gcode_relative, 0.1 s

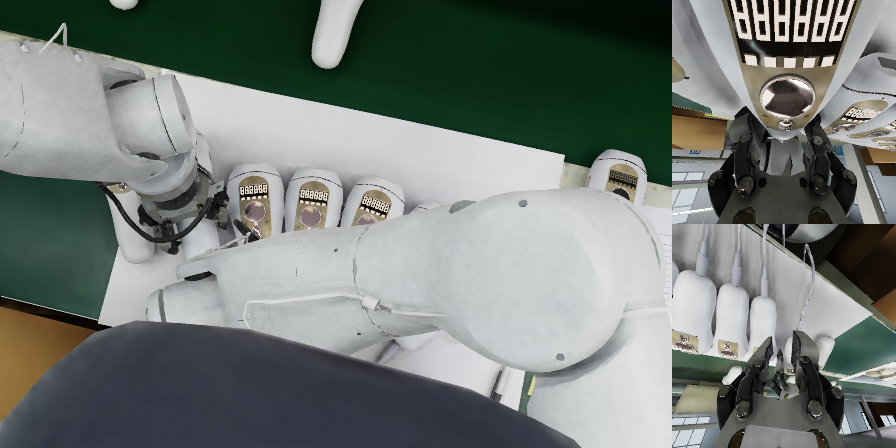R 217 123 87, 11 9 -99, -50 87 2, 25. L 290 195 48, -22 -13 -97, 51 -86 -1, 54. Camera 190 -10 974, 16 4 -99, 24 -97 0

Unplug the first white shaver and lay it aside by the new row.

T1 G91 G1 X0.4 Y4.7 Z-0.8 A-0.5 B-0.2 C-0.1 S24.0
T2 G91 G1 X0.0 Y0.0 Z0.0 A0.0 B0.0 C0.0 S40.3
